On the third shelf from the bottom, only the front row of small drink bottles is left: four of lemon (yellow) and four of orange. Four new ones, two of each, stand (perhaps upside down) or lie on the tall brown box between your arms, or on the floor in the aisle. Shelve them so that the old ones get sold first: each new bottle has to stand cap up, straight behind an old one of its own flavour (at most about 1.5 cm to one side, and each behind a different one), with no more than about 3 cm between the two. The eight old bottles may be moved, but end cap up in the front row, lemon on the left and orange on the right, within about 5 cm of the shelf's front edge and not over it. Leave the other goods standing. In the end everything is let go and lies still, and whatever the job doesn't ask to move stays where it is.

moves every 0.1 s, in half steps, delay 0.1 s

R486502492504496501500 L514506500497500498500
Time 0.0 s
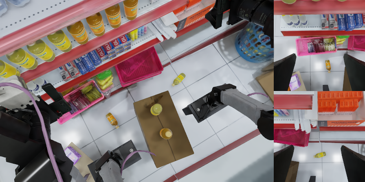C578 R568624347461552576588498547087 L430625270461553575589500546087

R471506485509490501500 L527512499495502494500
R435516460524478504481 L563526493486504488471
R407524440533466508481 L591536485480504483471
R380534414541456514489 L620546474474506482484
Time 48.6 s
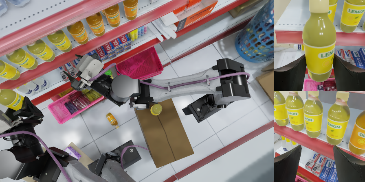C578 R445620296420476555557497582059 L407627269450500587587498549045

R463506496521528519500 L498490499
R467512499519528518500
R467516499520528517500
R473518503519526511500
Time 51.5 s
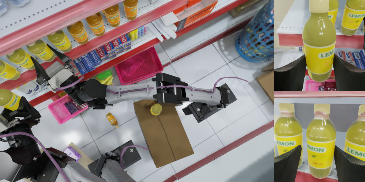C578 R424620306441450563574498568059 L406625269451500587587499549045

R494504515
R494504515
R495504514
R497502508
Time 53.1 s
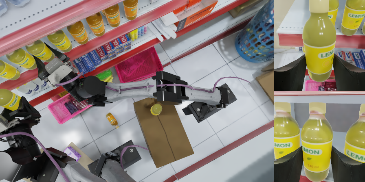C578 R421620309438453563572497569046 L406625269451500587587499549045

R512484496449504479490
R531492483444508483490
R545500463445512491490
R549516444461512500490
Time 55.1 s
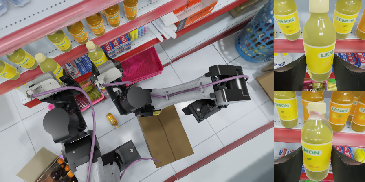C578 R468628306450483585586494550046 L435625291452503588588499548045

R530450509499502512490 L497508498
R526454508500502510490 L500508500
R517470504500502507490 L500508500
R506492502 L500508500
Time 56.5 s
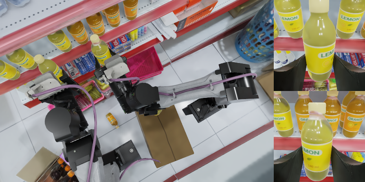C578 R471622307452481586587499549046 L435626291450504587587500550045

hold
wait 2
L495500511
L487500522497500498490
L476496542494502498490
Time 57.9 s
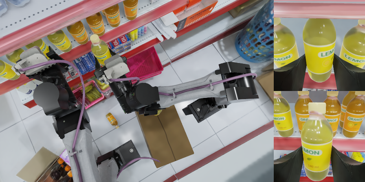C578 R471622307452481586587499549046 L425620310451480585587499550045

L485520521528502519490
L486528520514502512490
L487534518
L491524509
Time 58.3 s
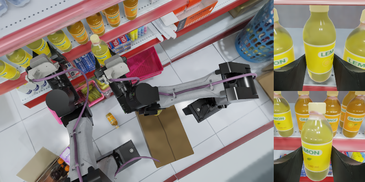C578 R471622307452481586587499549046 L423623313452469582587499550045

L496508502
L497504500
L497504500
L497502500
L497504500
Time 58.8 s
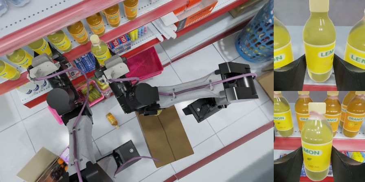C578 R471622307452481586587498549046 L422623313453468582587500550045

hold
hold
hold
hold
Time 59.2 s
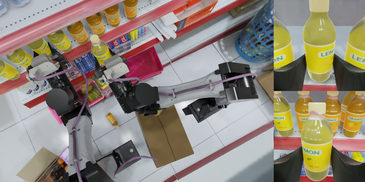C578 R471622307452481586587498549046 L422623313453468583587500549045

hold
L499502502498498499514
L499502502498498499508
L499502502498498499506
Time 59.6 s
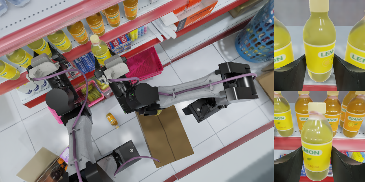C578 R471622307452481586587498549046 L422623313453468583587500549054

hold
hold
hold
hold
L507500490
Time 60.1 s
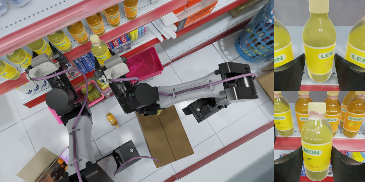C578 R471622307452481586587498549046 L422624313453469583587501549052

L512496479
L524488458500500497500
L533488438
L533490442
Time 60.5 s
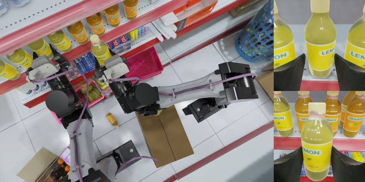C578 R471622307452481586587498549046 L425622309453471583587501550052

L527496458
L515510479
L508518489
L498518503495500497474
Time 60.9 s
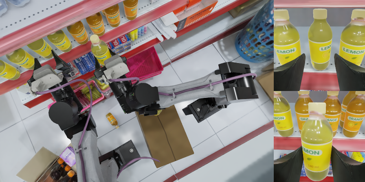C578 R471622307452481586587498549046 L427620304453469583587500549047

L492518514495500497474
L485514529497500498485
L480508540
L477492543
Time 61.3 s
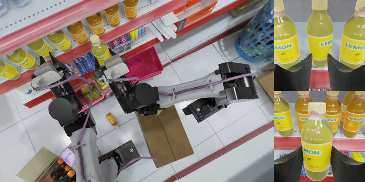C578 R471622307452481586587498549046 L426624308453473584587500550027

L478488546
L480488540
L482490533
L487488518
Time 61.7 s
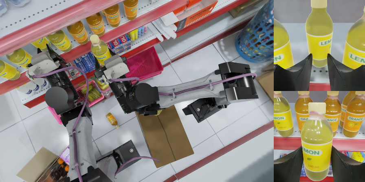C578 R471622307452481586587498549046 L422624315452473584587500550027

L491488509
L494486501
L494486501
L494486501
L496488502
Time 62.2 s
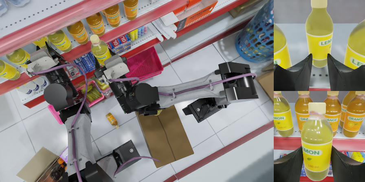C578 R471622307452481586587498549046 L422623316452472583587500550027

L497492500
L500496500
hold
hold
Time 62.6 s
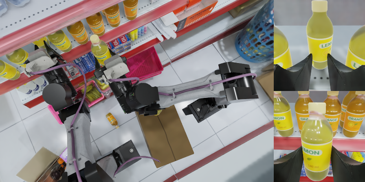C578 R471622307452481586587498549046 L421622315452471583587500550027

hold
L509500487
L517500473
L539500434
L557506401
L564542394495500494500
L565574404488500489500
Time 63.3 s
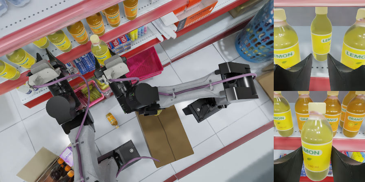C578 R471622307452481586587498549046 L428619302453468582587500550027

L551642433475500480500
L536680455468496473500
L526706467460494470540
L523712467458492469540
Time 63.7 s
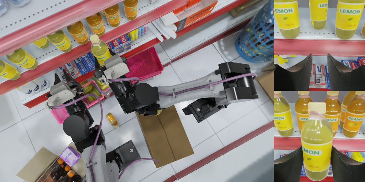C578 R471622307452481586587498549046 L435641294452485586587498549043

L520712465454492468526
L519712462452490467505
L518706457451488468500
L520706450448488469500
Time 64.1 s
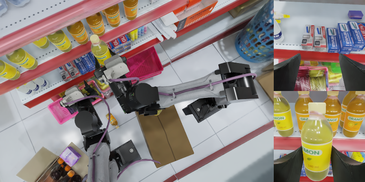C578 R471622307452481586587498549046 L438673291449514585585496552070

L521704446447486468500
L523700443447486468500
L525690439448486469500
L529682435451488473500
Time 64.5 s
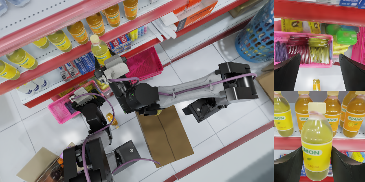C578 R471622307452481586587498549046 L441705285450546573582497557070

L531668434457488475500
L532660437460490477500
L540656425460490480500
L547654416460492480500
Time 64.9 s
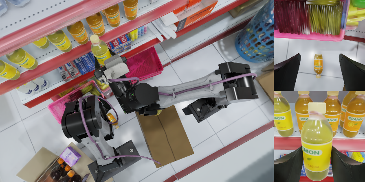C578 R471622307452481586587498549046 L447737275457571556579499561070

R485500494500496500490 L552652405461492483500
R470500487499494502490 L551650402461494485500
R431500469497484505490 L549650412465496488500
R400500455494476508490 L541650427470498491500
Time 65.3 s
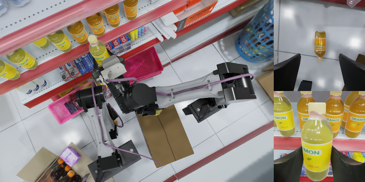C578 R465623306450482585586497551046 L456765263465584542579503561070

R388498444494468513490 L527630451479500495500
R388496437491466516490 L519614462482500497500
R416492446491472516490 L511576474487500501500
R441488459492478514490 L509550480489502502500
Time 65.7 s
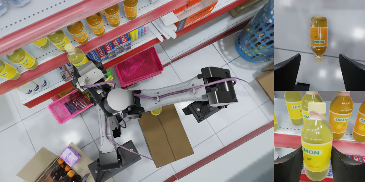C578 R450624299440483578579500561046 L459783261468587537579504561070

R469488474495486511490 L504522476491502503500
R485488482496492509490 L502508472491500503500
R494492488495496507490 L503500468491500503500
R495494489497498505490 L502498470491500503500
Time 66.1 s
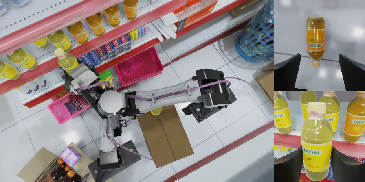C578 R446624297437483575576504565046 L459786262468587538580503560070

R495494489 L503498468491500503500
R497496491 L503498468491500503500
R499496492 L500498468491500503500
R499498494 L498496472491500503500
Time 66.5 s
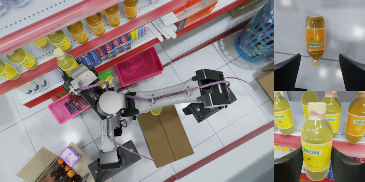C578 R446623296436482575575505565046 L460786261468587537580504560070

L498498479493500503500
L499498492
hold
hold
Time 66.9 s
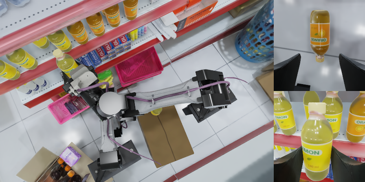C578 R446623296436482575575506566046 L459786258467588534580507560070

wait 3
R488500496498500499490
R476500493496500495490
R442502499491498491490
R418502506486498492490
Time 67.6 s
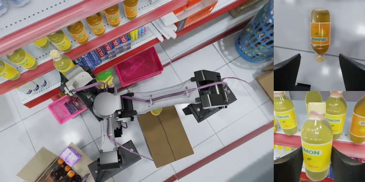C578 R439624294435488575575501566046 L459786258467588534580507560070

R419494532487500501490
R432486555488500506490
R453470577496502509490 L499512502
R467456586502502511490 L495526504
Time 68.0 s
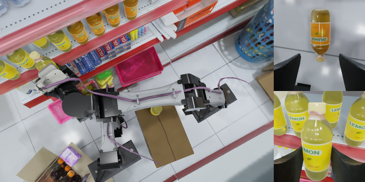C578 R428623297434492574574503567046 L459786258467588534580507560070

R477460572517500517490 L494552505
R481476552532498520490 L492572511
R483504539547498516490 L491576509
R485520536559500510490 L491572506
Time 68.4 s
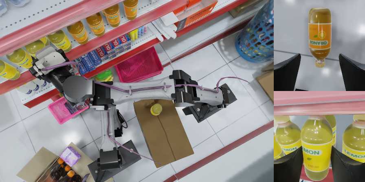C578 R425616307439468573573514567046 L459797258466588533580508560070

R487528532551502497490 L494556508
R486536524539500486490 L495544507
R487530515524500483490 L498526510
R491520513516500487490 L498516510
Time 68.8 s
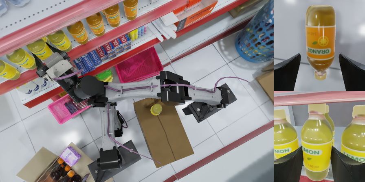C578 R423619308440456567573504568046 L458803257466588533580508560070

R494518515511500488490 L498508510
R496516517509500491490 L498508510
R497516518509500491490 L498506510
R497516518507502493490 L498506510
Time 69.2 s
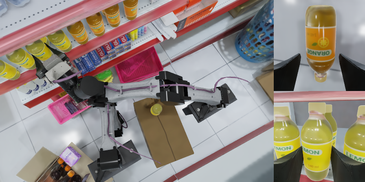C578 R423619308439456566573502569046 L458803257466588533580508560070

R499516516506502492490 L500504507
R500510510 L502504504
R499506504
R500506503
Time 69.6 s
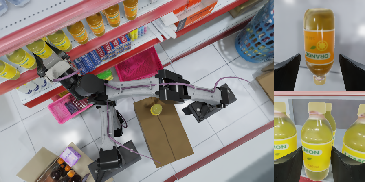C578 R423620310438455564573498569046 L458804258467588534580507560070

R500506503
R502506501
R502506504
R502506501
R502506501
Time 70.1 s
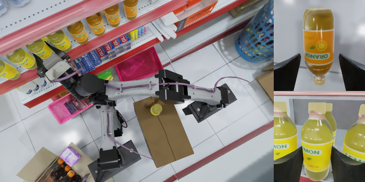C578 R423620310438455564572498569046 L458804258467588534580507559070

R502506504
R502506504
R502506504
R502506501
R502504501
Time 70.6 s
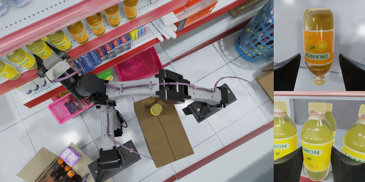C578 R423620310438455564572498569046 L458804258467588534580507559070

R500504503
R500504503
hold
R502502501499502502514 L500500500500500500460
R502502501499502502509 L499500502500500500460
R499504502498500499508 L499500502500500500460
L499500502500500500460
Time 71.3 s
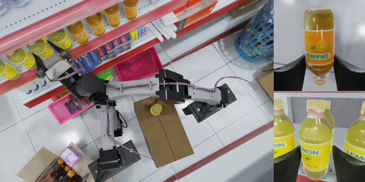C578 R423621311439457566574498567055 L458804258467588534580507559046

R496494495 L499500502500500500460
R497490493502496504500 L499500502500500500460
R509490484 L499488502
R518490474 L499476502
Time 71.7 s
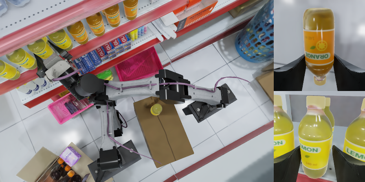C578 R424624311438458566574497567055 L458804258467588534580507559046

R537488450 L500452500
R559468434502498504500 L499430504
R579464426515496496500 L496430524506500502490
R588470427529496483500 L492442536510500502490
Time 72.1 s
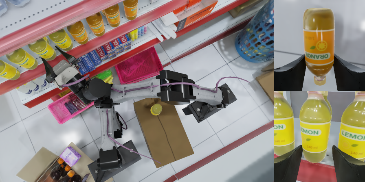C578 R431626305437457565573496568055 L459798254468590531580508559046

R592490455554494465500 L494462530508500503490
R592504476574492449500 L496474517
R596512481591486444513 L498480513
R602512486599480445513 L497482515
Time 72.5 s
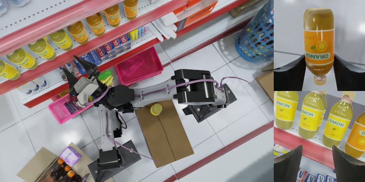C578 R447631300424459550564459565060 L458795256468589532580507560046

R611512487606476450508 L501468516502504501490
R614514480609470452500 L505458513500506500490
R617520472611468456500 L520426509495518497490
R621526467613466460500 L537400504489528492490
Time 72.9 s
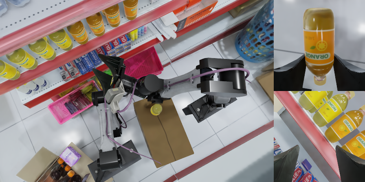C578 R469639302407469522537416538067 L459789257469589532581508558046

R620532464612468466500 L550370508486538488490
R618536460608468471500 L556356522491542484490
R599534459594470478500 L554356535498542482490
R585528459581470486500 L551364538504540481490
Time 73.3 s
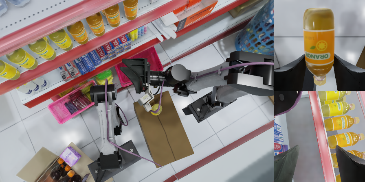C578 R490647302401485498515401495067 L466765257481594528591506542046

R557514464561474494500 L547374545509536480490
R541510470544480496500 L545378551513534478490
R520502475529486501500 L538376568520532478490
R508498481516490501500 L534370584527530475490
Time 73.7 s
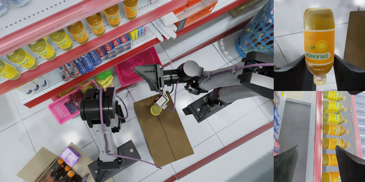C578 R498650298401491485513405472067 L472741264496594533597495525046

R502496490509494501500 L527358594530528475490
R502496494506496502500 L520346607536526474490
R502496497 L518332617540528474490
R502496497 L517320619542530475490
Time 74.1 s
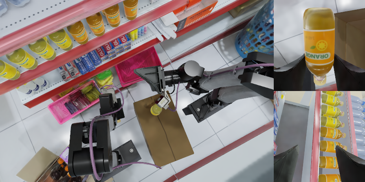C578 R498650298402491484513405470067 L473721272508591540597484517046

R501496498 L521312603540532474490
L526306592540534474490
L534298580538536473490
L542292573538540473490
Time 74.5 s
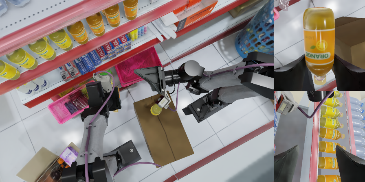C578 R498650297402491483514406469067 L475695282523585548596472503046

L548292570538540473490
L554294567540540474490
L546314559539534479490
L543336550538530480490
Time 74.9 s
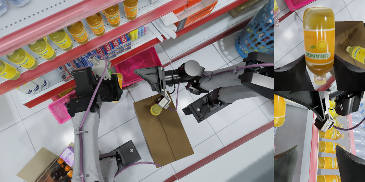C578 R498650297402491483514406469067 L480667290539576552592463485046

L535374537532524486490
L531402526525518488490
L525432520518514491490
L521448515516512491490
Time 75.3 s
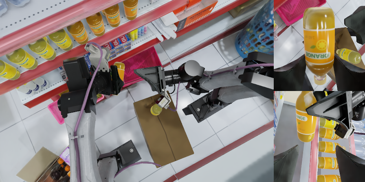C578 R498650297402491483514406469067 L482656293544570556590462477046

L520456514513510492490
L520458514513510492490
L520458514513510492490
L520458514513510492490
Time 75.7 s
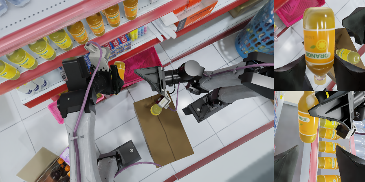C578 R498650297402491483514406469067 L482654293545569557589462476046

L516464511510508492490
L513478506506506495490
L508492503
hold
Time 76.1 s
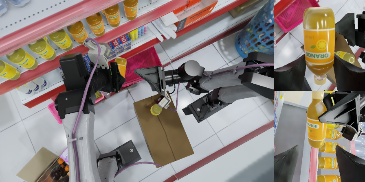C578 R498650297402491483514406469067 L484650295549565558587460471046

hold
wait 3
R487498501
R474496502497500500500
R449490503494500501500
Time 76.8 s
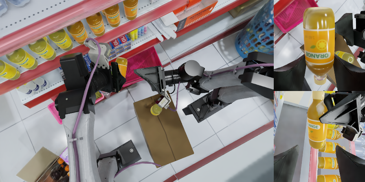C578 R498649298402491483514406469067 L484650295549565558587460471046

R428486506494500501500
R422484507
R425490506
R438494505
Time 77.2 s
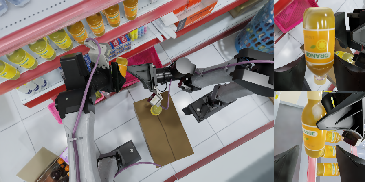C578 R488646300402489483515406470067 L484650295549565558587460471046

R450496502
R467502499
R476506496
R482508495
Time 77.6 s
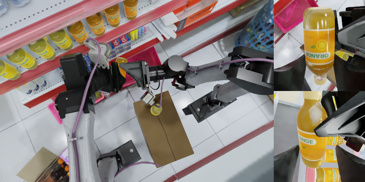C578 R484645301402489484515406470067 L484650295549565558587460471046

R483506493
R483506493
R483506493
R489506495
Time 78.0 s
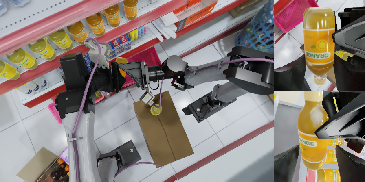C578 R482646300402490483515406470067 L484650295549565558587460471046

R494504498
R496502499
hold
hold
